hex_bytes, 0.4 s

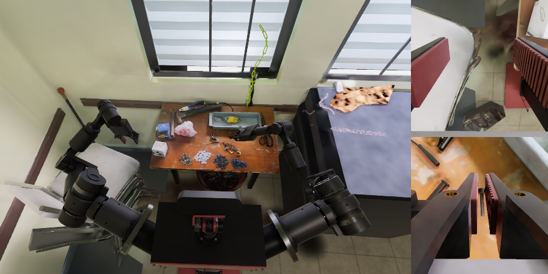R 146 1224 752, -53 77 36, 58 1 82, 7. L -432 1105 647, 1 100 9, 100 0 -7, 61. Camera 1271, -1 85 52, 100 1 0

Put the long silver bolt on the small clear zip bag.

9207467BA82F7FF7BDFFF7FD80B8037FA7F780A45E
